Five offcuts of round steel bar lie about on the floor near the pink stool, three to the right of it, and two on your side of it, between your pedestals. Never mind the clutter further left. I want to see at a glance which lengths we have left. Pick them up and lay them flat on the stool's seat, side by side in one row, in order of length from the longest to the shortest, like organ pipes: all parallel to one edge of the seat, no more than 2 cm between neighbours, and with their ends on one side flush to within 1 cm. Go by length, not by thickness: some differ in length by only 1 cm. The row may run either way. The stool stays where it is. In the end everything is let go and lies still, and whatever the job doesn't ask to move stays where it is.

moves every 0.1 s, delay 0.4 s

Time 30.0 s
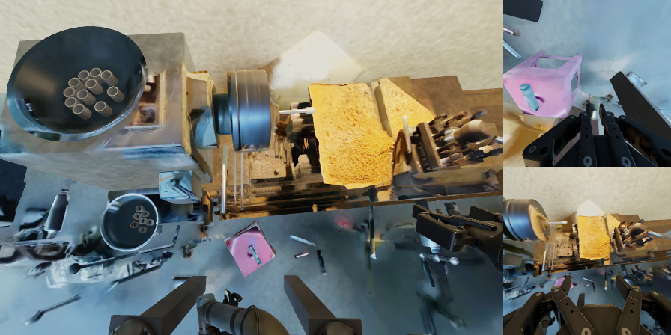C574 R579595259503589545600497498088 L466819170476591534421502438020

L602512586497505501490
L593502590498505501490
L572495581499503501490
L546493556
L520496526
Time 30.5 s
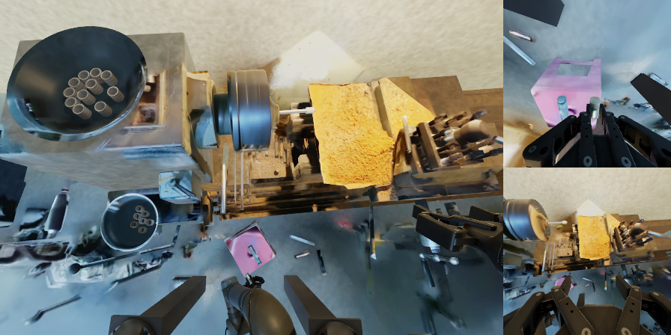C574 R579595259503589545600497498088 L498828192476592532418498443020

L505499506
hold
hold
hold
L500506500
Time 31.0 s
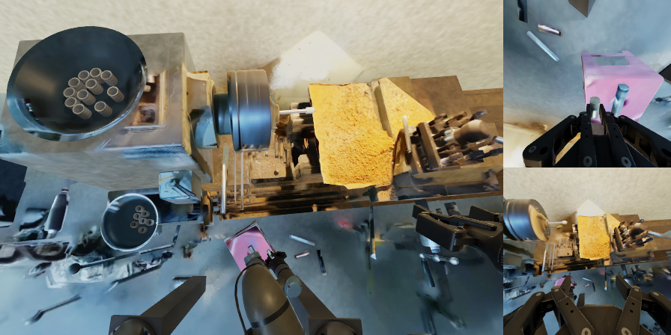C574 R579595259503589545600497498088 L522827218476592531416496446020

L500512500
L499517500
L498513499
L498513499
L498514500
L498517500
L498515500
